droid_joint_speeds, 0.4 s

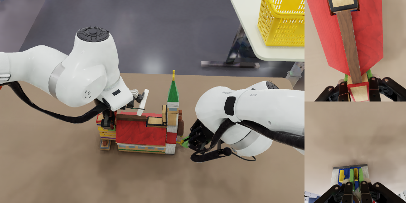R joints 9 -1 19 -145 59 152 77, 428 -128 46, 8 50 -86, -99 16 0, 11. L joints -73 3 40 -124 -2 128 61, 457 116 104, 1 0 -100, -100 2 -1, 32. Camera 12 -32 778, 62 3 -78, 4 -100 0

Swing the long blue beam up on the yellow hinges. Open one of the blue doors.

[0.08, -0.08, 0.07, -0.13, 0.25, 0.22, 0.13, 0.86, 0.00, 0.00, 0.00, 0.00, 0.00, 0.00, 0.00, 1.00]
